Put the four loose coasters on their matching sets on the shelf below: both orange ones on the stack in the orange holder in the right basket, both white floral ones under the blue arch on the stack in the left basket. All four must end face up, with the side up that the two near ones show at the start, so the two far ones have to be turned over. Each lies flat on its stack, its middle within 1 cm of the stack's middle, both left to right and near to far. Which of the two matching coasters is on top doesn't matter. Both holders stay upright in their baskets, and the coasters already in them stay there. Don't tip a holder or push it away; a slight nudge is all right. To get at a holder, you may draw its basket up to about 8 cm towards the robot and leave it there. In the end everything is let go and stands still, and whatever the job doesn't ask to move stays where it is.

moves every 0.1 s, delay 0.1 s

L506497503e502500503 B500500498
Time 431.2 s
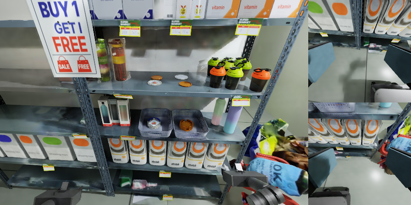C530 R600675372501567574600500498082e604638256 L396689358496568574600503502082e395641242 E500530

R500498501 L521489509500501499500e507501510
R500498501 L540474519502504498500e513501520
L557459527503505498500e519499529
L568443530505505499500e524497538
L575425530508506499500e529493543
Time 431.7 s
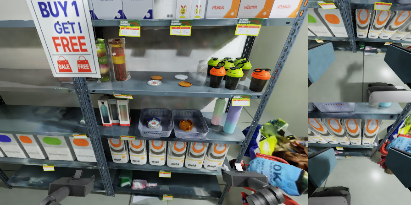C530 R600675372501567574600500498082e604638256 L415675368501565576600503496082e401640252 E500530

L578413525510506498500e532488546
L574402518511504498500e534483548
L568398507513504498500e535478546
L558399497514503497500e533475541
L549406488513502497500e532473536
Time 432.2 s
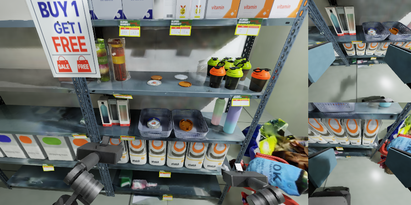C530 R600675372501567574600500498082e604638256 L452624377508547588599504489082e418632275 E500530

L540415482512501497500e529472531
L529433480510501496500e523476524
L520452483507501496500e517482515
L512474489503501498500e511489508
L505493495e504496502
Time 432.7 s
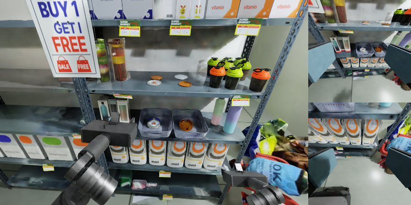C530 R600675372501567574600500498082e604638256 L469587369511529595599501488082e430621289 E500530

L501501499
L500503499
L500503499
L500503499
L500503499
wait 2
R490490505501499500500e497499505
R462463516505496501500e490496517
R430428524509492502500e482492531
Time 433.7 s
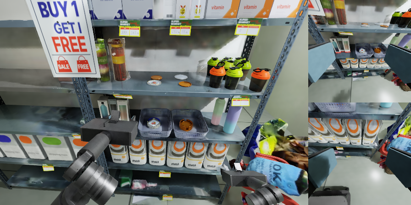C530 R596672373500566575600500500082e602638258 L469585368512529595599501487082e431619290 E500530

R407398521512489502500e474486542
R397379508516488503500e469480547
R399373490518488503500e467475546
R408381472517488503500e466471543
R426399462516489503500e470471536
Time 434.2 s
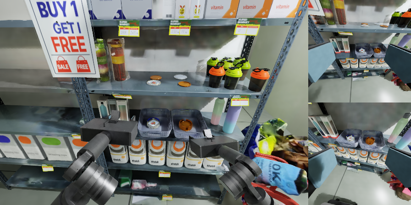C530 R547614376481545588598502520082e589629279 L469585368512529595599501488082e431619290 E500530

R449427463513491502500e477477525
R471457475507494501500e485485514
R488484490503498501500e494494505
R497497499
hold
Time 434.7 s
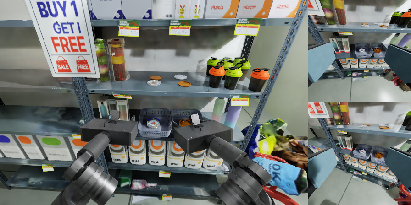C530 R528587363471530591595501531082e579620289 L469585368512529595599501488082e431619290 E500530

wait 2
B505499500
B509497500
B514495500
B517494501
B518494501
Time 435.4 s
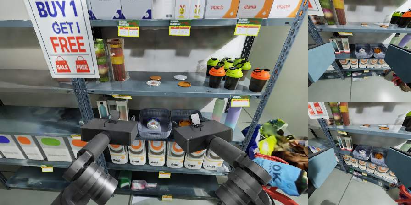C531 R527589363468529590594501533082e581622291 L468587367509529595600501490082e433621287 E500530

B518494500
B518494500
B518494501
B518494500
B518494500
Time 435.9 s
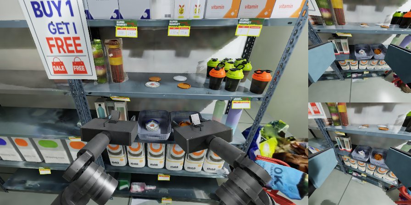C530 R531588366470529591595501531082e583621292 L472587371511529595599501488082e435621292 E500530

B517494500
B517494500
B517494501
B518494501
B518494500
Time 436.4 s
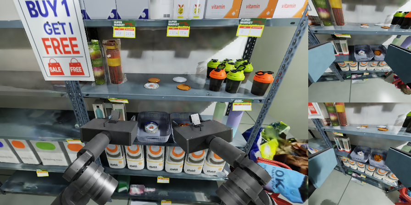C530 R527586361470529591595501531082e579620287 L469585366511529595599501488082e431619287 E500530

B518494500
B518493500
B518493500
B518493501
B518494501
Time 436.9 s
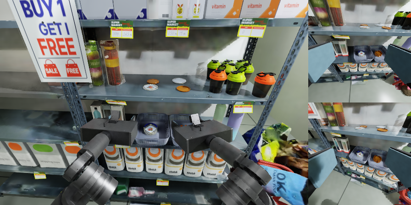C530 R529586363471529591595501531082e581619289 L471585368512529595599501488082e433619290 E500530

B518494500
B517494500
B517494500
B517494501
B518494501
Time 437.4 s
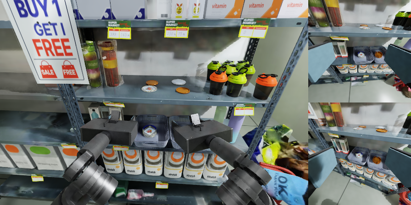C530 R528585362471529591595501530082e580618288 L469584367512529595599501488082e431618289 E500530

B518494500
B518494500
B518494500
B518494500
B518494501
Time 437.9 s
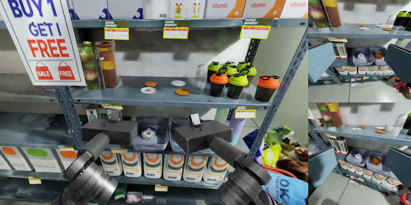C530 R530589364470529591595501531082e582622291 L471588369511529595599501488082e433622291 E500530

B518494501
B518494500
B517494500
B517493500
B517493500
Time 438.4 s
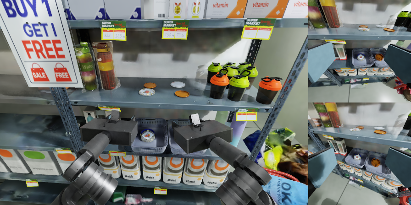C530 R530586362472529591596501529082e580619287 L471585368513529595599501486082e432619290 E500530

B518494501
B518494501
B518494500
B518494500
B518494500
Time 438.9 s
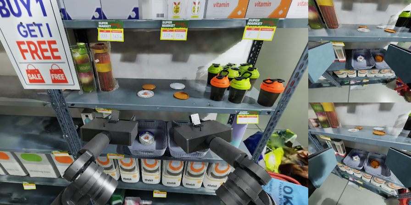C530 R527587363470529591595501531082e580621289 L469586367511529595599501489082e432620289 E500530

B518494500
B518494501
B518494501
B517494500
B517494500
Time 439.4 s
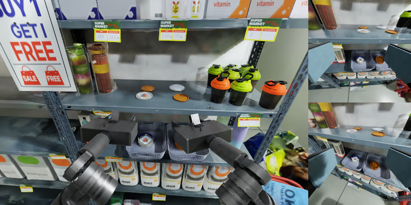C531 R530590361471529591595501531082e582623288 L472588366512529595599501488082e434622288 E500530

B517493501
B518493500
B518493500
B518494501
B518494500
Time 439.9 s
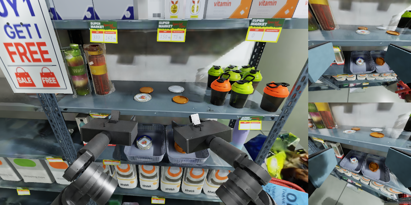C530 R526587362471529591595501531082e578620289 L468586367512529595599501488082e430620289 E500530

B518494500
B518494500
B518494501
B518494501
B517494500
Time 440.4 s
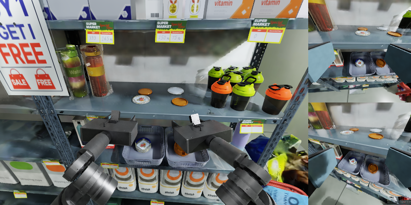C530 R528591366471529591595501530082e580624292 L470589372512529595599501487082e431623293 E500530

B517494500
B517494500
B518494500
B518494501
B518494501
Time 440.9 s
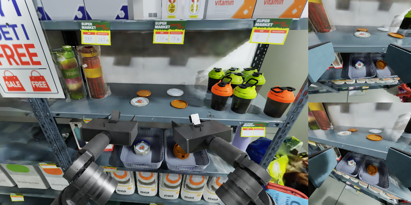C530 R528586363470529591595501531082e581619289 L470585368511529595599501488082e432619289 E500530

B518494500
B518494500
B518493500
B518493500
B518493501
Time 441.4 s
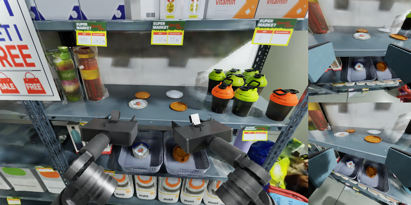C530 R529590363470529591595501531082e581623289 L470588368511529595599501488082e433622289 E500530

B518494501
B517494500
B517494500
B517494500
B518494500
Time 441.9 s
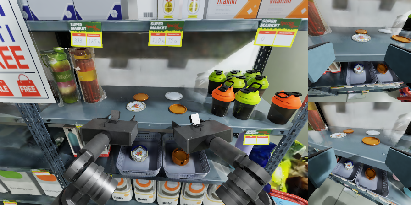C531 R529589361470529591595501531082e581622288 L470588366511529595599501488082e432622288 E500530

B518494501
B518494501
B518494500
B518494500
B518494501
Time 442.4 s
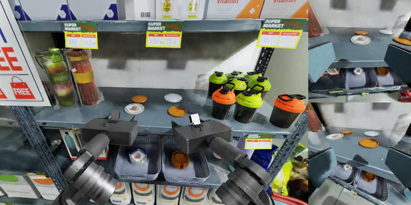C531 R527589362471529591595501530082e578622288 L468588367512529595599501487082e430622289 E500530

B518494500
B517494500
B513495500
B508497500
hold
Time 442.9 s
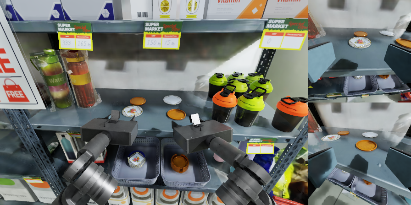C530 R529587364469529591595501532082e581620291 L470586368510529595599501489082e433620289 E500530

hold
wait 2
R500499505 L501500506
R500498510499500500500 L502500512
R500499512498500499500e512488516 L501500514499501500500
R500498512e516486518 L501500514e487490516
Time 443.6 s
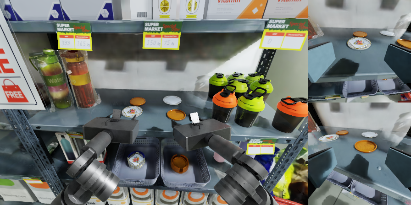C530 R529587365470531590595501532082e583619290 L472586369511529595599500488082e433618289 E500530

R502497513 L501499514e484489518
R501498512499500500500 L499499514500500501500
R500498512 L501499513499501501500
R500498511e512488512 L501500513
R500499507e514489512 L501500509e491493510
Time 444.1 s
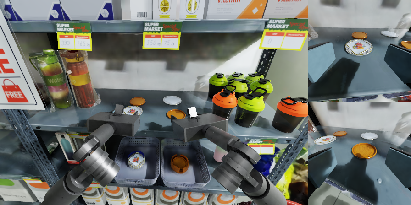C530 R529586371470532590595501532082e587614296 L473586377513531594599501486082e429614295 E500530

R501498507500500498500 L500500507499501500500e489492511
R500498508 L500499509
R500499508 L501500509
R500500507499499500500 L501500508
R500499506e505493506 L500500507e493493507
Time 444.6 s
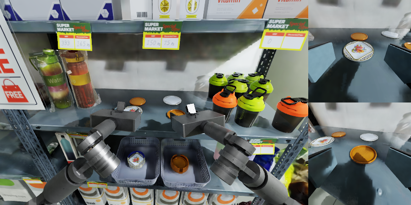C530 R529586375469533589595501532082e590610300 L473586381514532594599501485082e426611298 E500530

R501498505 L500500506e491493508
R501499505 L499499506499501500500
R500499505 L501500505
R500499504 L500499504
R500500503 L500500504
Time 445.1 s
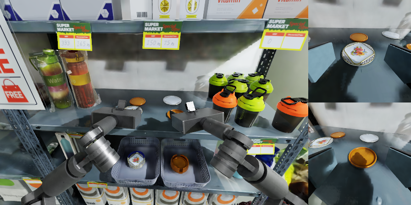C530 R529585378469534589594500533082e592608302 L474586384515533593599500484082e423609301 E500530

R500500503 L501500504
R501500503499500500500 L500500503
R500499503 L500500503e495495505
R500499503 L501500503e494494505
R500500502 L499499503
